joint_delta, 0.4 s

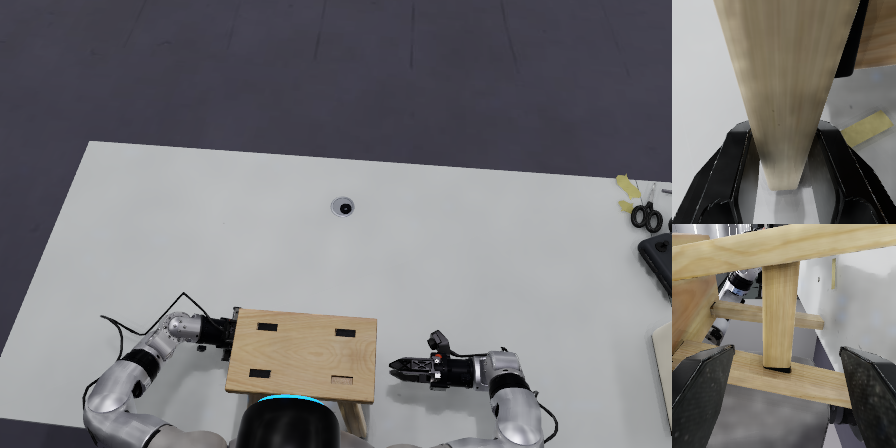R joints -35 -75 63 21 91 57 82, 198 -148 109, 3 99 -11, 2 -11 -99, 55. L joints -39 69 -67 13 -44 -27 -54, 254 105 59, 7 -86 -51, -99 2 -16, 21. Camera -30 -50 1043, 49 3 -87, 6 -100 0

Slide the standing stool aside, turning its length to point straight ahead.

R500500500500500500500501 L515488531687432430403479
